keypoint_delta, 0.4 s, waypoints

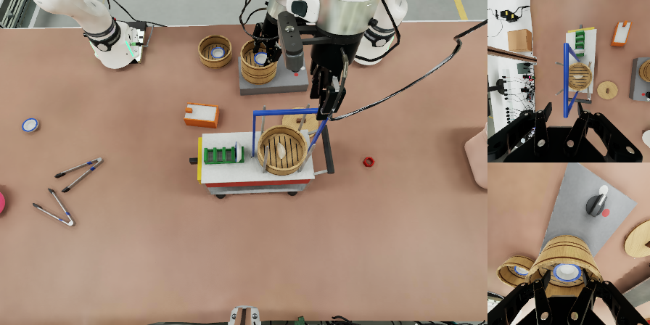R 46 813 724, -30 94 -18, 51 0 -86, 74. L 147 489 309, 1 97 -25, -5 25 97, 62. Camera 933, -2 94 35, 100 2 0

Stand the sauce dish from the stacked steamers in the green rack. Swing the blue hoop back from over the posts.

R500500500498500504502500496 L497514501500501502499498494
